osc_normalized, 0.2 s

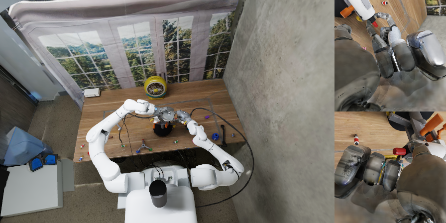R 535 -118 190, 13 54 -83, -97 26 1, 15, tips -34 -153 236, -33 -177 236, -11 -149 138, 8 -150 135, 27 -154 126. L 466 -66 312, 45 5 -89, 14 -99 1, 52, tips -58 137 235, -58 200 235, -27 152 133, -6 155 129, 17 164 122. Camera -182 -35 1406, 55 -3 -84, -7 -100 -1

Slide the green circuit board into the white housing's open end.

[0.000, 0.000, 0.000, 0.000, 0.000, 0.000, 1.00, 0.000, 0.000, 0.000, 0.000, 0.000, 0.000, 0.000, 0.000, 0.000, 0.000, 0.000, 0.000, 0.000, 0.000, 0.000, 0.000, 0.000, 0.000, 0.000, 0.000, 0.000, -0.14, 0.000, 0.000, 0.000, 0.000, 0.000, 0.000, 0.000, 0.000, 0.000, 0.000, 0.000, 0.000, 0.000, 0.000, 0.000]
